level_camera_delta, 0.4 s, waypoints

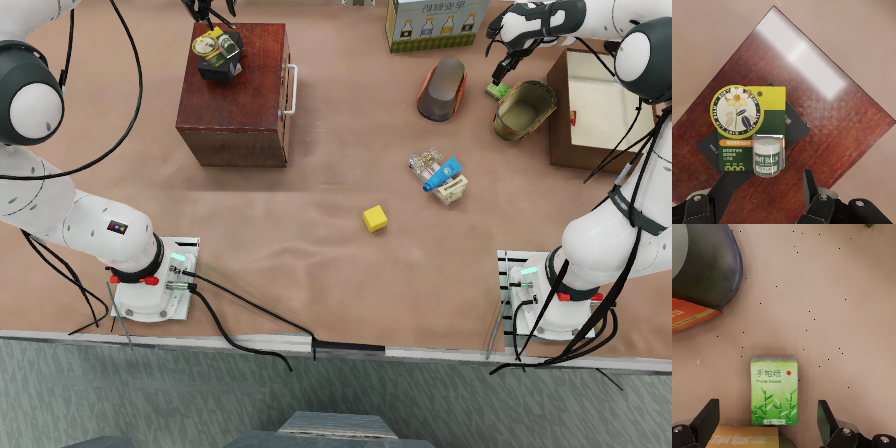R 508 1004 842, 0 100 0, 70 0 71, 82. L -273 724 773, 0 100 0, 75 0 66, 62. Camera 1080, 0 94 34, 100 0 0

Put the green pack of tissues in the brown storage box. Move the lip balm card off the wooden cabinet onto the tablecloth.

R500560503500498500500 L499552497499502500501
